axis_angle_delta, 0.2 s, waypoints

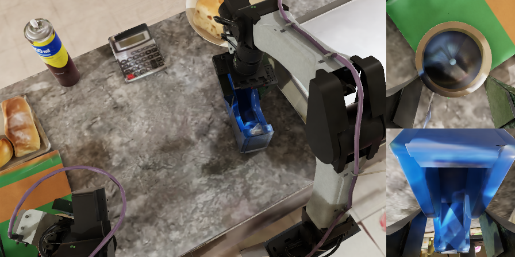R 344 -252 79, 2 0 -100, -24 -97 0, 71. L 241 241 36, 46 55 -70, 77 -64 0, 86. Camera 71 31 825, 32 -17 -93, -47 -88 0

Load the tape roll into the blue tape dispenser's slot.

right position: -0.8 -0.1 -1.3; rotation: 0.07 1.00 -0.04 3.6; gripper: 8.7
left position: 0.7 0.4 -0.4; rotation: 0.09 0.48 -0.87 1.0; gripper: 8.1
